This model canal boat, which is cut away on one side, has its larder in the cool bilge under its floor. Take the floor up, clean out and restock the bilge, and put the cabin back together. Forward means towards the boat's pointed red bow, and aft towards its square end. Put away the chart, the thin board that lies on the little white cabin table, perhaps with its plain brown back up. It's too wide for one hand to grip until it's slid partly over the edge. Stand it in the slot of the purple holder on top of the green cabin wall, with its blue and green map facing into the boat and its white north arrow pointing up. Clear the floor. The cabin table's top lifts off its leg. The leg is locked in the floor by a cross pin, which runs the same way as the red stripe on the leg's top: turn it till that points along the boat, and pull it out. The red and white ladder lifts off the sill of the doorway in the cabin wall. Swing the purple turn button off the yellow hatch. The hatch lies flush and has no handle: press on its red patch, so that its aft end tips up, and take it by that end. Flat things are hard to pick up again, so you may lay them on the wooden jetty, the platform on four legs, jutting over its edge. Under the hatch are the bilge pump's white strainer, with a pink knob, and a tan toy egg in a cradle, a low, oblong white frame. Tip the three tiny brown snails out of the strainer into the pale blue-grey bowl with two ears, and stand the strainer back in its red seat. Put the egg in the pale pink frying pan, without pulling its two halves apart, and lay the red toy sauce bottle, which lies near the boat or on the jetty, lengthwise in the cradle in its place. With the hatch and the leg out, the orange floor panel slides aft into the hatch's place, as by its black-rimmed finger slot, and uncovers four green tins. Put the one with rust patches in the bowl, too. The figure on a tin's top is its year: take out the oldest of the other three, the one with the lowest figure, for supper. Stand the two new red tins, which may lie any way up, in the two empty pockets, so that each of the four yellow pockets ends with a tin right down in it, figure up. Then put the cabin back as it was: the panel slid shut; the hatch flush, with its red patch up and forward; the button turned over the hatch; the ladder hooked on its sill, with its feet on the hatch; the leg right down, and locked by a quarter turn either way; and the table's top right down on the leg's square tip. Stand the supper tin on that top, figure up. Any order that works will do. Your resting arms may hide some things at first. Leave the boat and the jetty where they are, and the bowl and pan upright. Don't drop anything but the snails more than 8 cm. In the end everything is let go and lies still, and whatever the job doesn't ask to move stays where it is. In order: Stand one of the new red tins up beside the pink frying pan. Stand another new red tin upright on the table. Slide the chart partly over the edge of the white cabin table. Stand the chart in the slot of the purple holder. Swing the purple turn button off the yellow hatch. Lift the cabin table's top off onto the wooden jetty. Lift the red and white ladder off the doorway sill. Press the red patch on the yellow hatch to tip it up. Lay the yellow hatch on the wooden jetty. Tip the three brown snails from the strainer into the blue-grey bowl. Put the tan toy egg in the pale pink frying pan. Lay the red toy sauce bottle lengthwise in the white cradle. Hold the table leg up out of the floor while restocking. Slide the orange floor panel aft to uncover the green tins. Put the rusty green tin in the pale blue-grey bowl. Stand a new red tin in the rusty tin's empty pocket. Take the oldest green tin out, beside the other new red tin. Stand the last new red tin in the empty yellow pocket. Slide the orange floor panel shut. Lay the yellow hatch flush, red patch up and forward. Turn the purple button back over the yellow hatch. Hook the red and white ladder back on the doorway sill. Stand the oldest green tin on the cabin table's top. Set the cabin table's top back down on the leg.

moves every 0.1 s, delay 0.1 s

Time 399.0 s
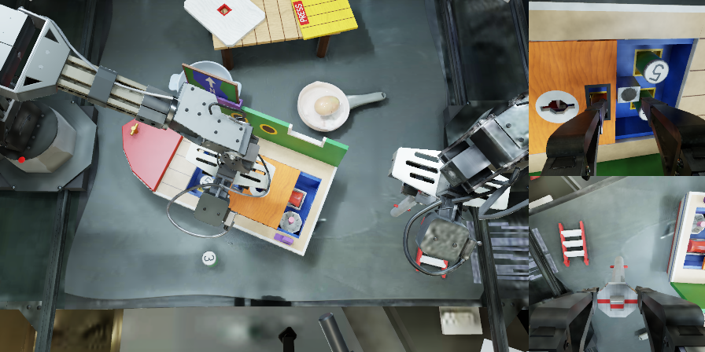C573 R563655288500600499595499468038 L484691306485599505406485530033

L488499508
L490500506
L493500506
L495500505
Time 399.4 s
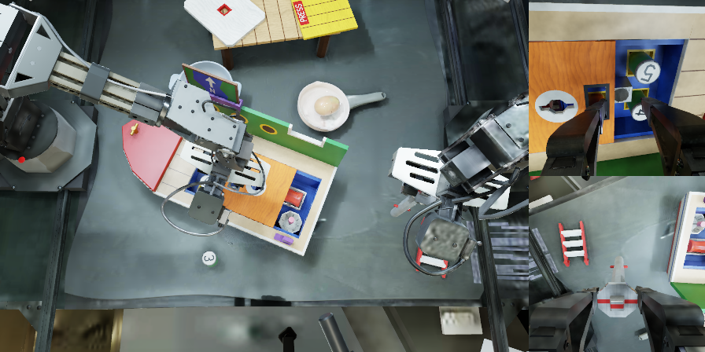C573 R563655288500600499595499468038 L482691307486599505406485530033

L495500505
L495500505
L495500505
L496500504
L497500504
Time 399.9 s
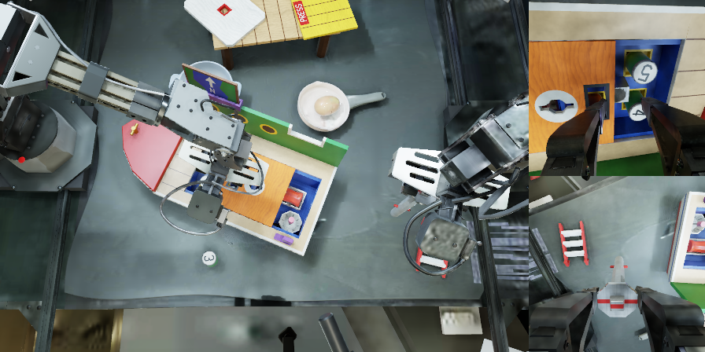C573 R563655288500600499595499468038 L481691307485599505406484529033

L499501503
hold
hold
hold
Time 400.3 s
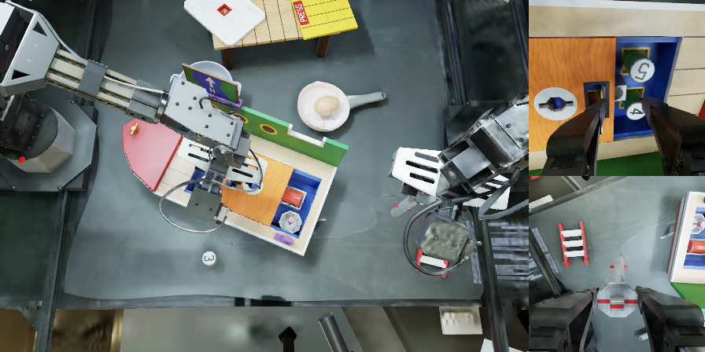C573 R563655288500600499595499468038 L481691308485599505406484529033

hold
L504500499
L507500498
L511500496
L514500495
L515501494
L515501494
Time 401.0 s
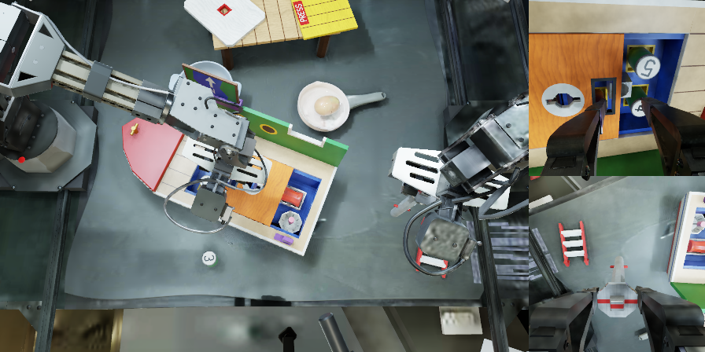C573 R563655288500600499595499468038 L483691308485599505406484528033

L515502493
L515502492
L511502493
L511502493
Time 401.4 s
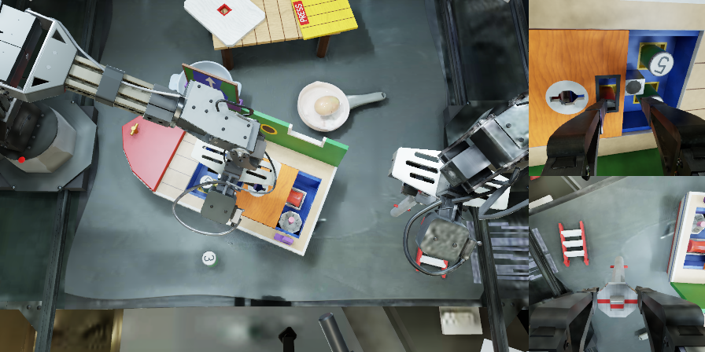C573 R563655288500600499595499468038 L487691307484599506406484528033

L512501492
L511501492
L511501491
L513501491
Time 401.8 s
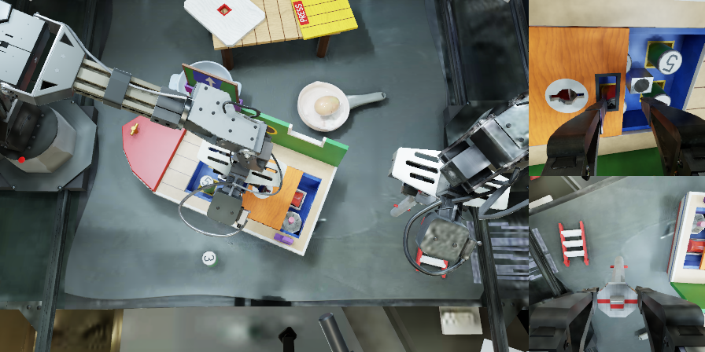C573 R563655288500600499595499468038 L489691307484599506405483528033

L510501491
L511501491
L513501490
L510502491
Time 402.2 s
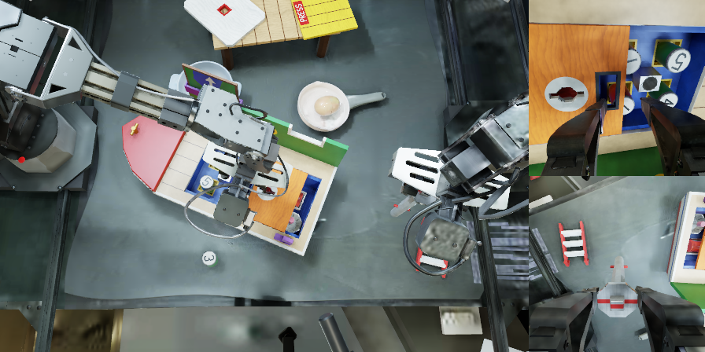C573 R563655288500600499595499468038 L492691306484599506405483528033

L509503491
L510503490
L511505489
L511506490
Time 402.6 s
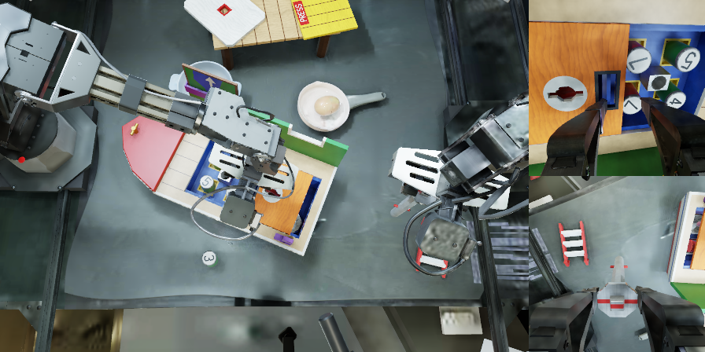C573 R563655288500600499595499468038 L494691306484599506405483528033

L511505490
L511504491
L512504491
L512504492
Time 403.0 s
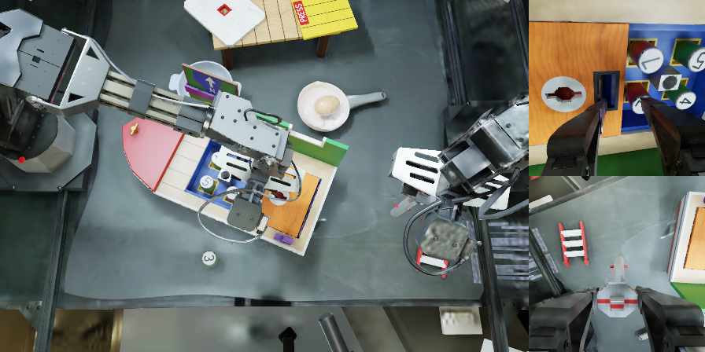C573 R563655288500600499595499468038 L497691305485599506405484528033

L512504492
L516503492
L518504492499501498505
L500500500500500500506
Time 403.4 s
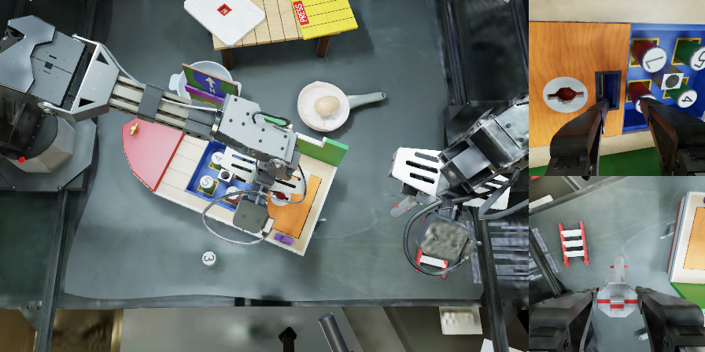C573 R563655288500600499595499468038 L498691304481598506406480528030

L500500500500500500506
hold
L503501498
L503501498
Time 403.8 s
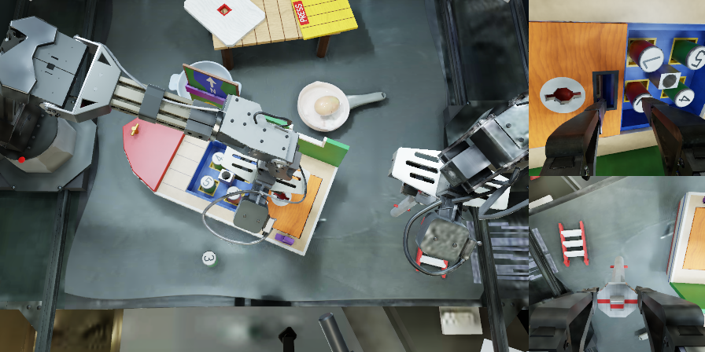C573 R563655288500600499595499468038 L498691304480598507406479528034

L503501498
L500501497497505494500
L497501496495510489500
L497503493494509486493
L498504491494506484493
L499502492495503488500
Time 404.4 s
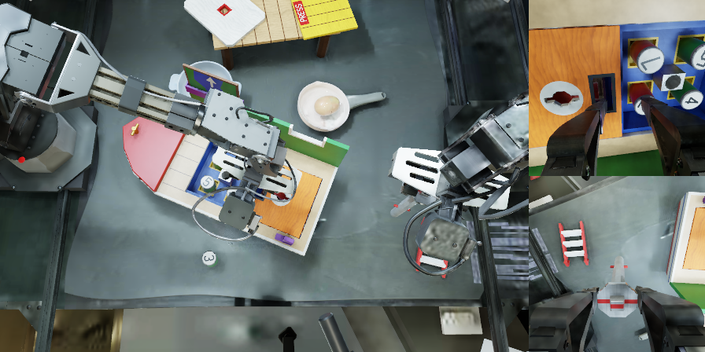C573 R563655288500600499595499468038 L497692304493600503407492535031

L501501491497502494487
L503499492498501498488
L505499492499501499489
L506498492499501499495
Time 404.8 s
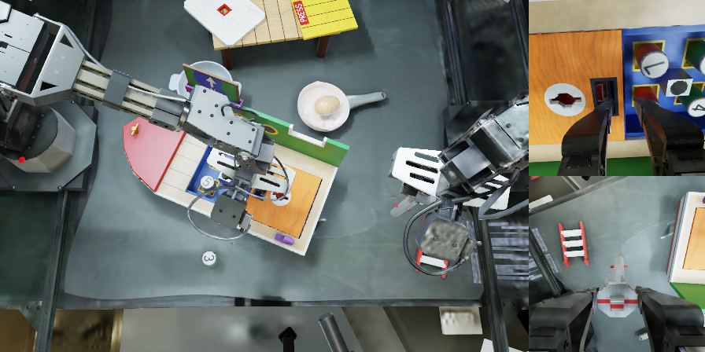C573 R563655288500600499595499468038 L497693304500600501407500537017

L505499492
L505500492
L504501493499501500486
L504500492499501499486
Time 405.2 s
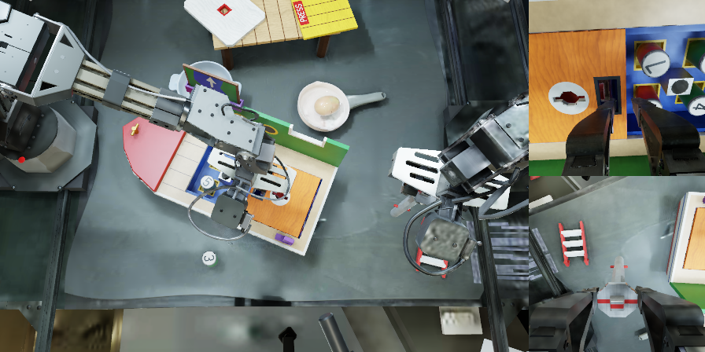C573 R563655288500600499595499468038 L498692304500600501407500536010

L504501493499501500494
L504501493499501500494
L502501493499501500494
L501500494
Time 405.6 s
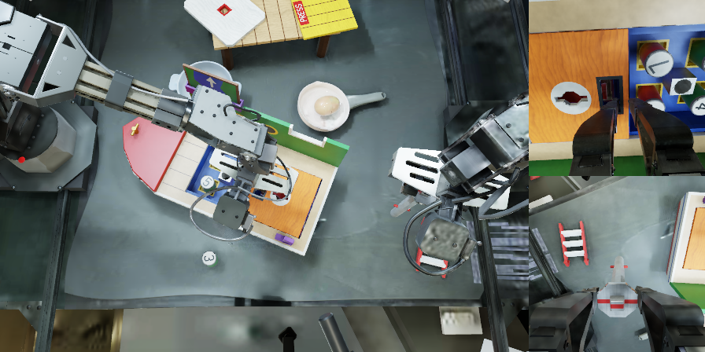C573 R563655288500600499595499468038 L499692303500600500407500537007

L500500495
L499501495
L499501495
L499500495
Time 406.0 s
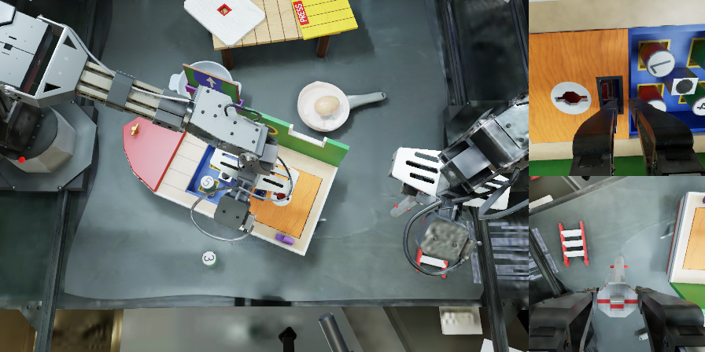C573 R563655288500600499595499468038 L499692303500600500407500537007

L500500496
L500500496
L499500496
L502500496
L505500497
L508500497500500499494
L511499497
L514499496499498498494
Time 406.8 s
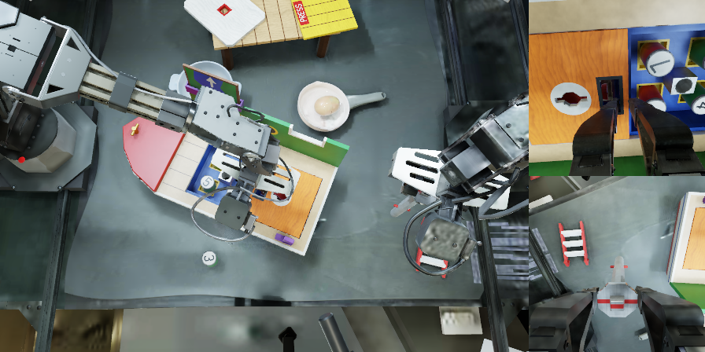C573 R563655288500600499595499468038 L499692303498600501407498537007

L518499496499498497494
L520500496499497496494
L500500500500500500494
L500500500
